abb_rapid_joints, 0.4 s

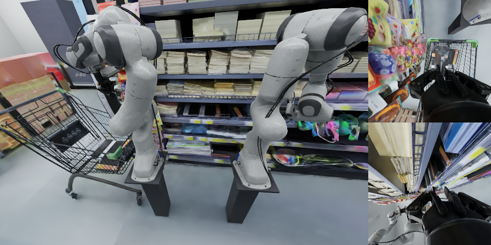R joints -97 0 36 -156 64 100 111, 322 -434 165, 62 71 -35, -23 -26 -94, 35. L joints 61 -31 -10 -140 -10 110 -28, 264 591 333, 5 -4 -100, -99 13 -5, 14. Camera -526 -7 689, 80 11 -58, 10 -99 -6
T_ROB_R: MoveAbsJ [-97.2,0.1,35.7,-156.2,63.6,99.9,111.4], vmax, fine, tool0;
T_ROB_R: g_MoveTo 35.0;
T_ROB_L: MoveAbsJ [60.9,-31.3,-9.9,-140.1,-9.7,109.8,-28.4], vmax, fine, tool0;
T_ROB_L: g_MoveTo 14.1;

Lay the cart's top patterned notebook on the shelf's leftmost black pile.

T_ROB_R: g_MoveTo 35.1;
T_ROB_L: MoveAbsJ [56.5,-39.2,-13.5,-144.4,-11.2,107.7,-33.7], vmax, fine, tool0;
T_ROB_L: g_MoveTo 0.0;
